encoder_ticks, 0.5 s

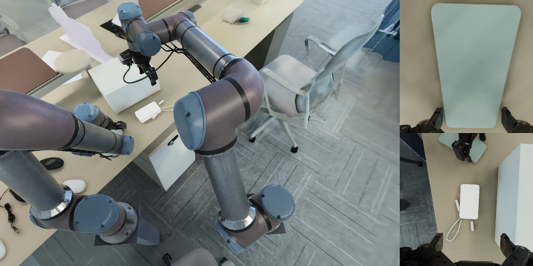R joints 118 -57 64 -97 -90 82, 572 162 223, 0 0 -100, 81 59 0, 88. L joints 81 -77 145 -177 -85 -12, 445 371 8, 34 2 -94, -7 100 0, 88. Camera -144 -29 928, 51 -3 -86, -6 -100 0
3390,1394,2780,949,1030,2981,88,2966,1177,3697,31,1076,1910,88

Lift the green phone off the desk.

3390,1394,2780,948,1030,2981,88,2943,1139,3769,-2,1083,1889,88
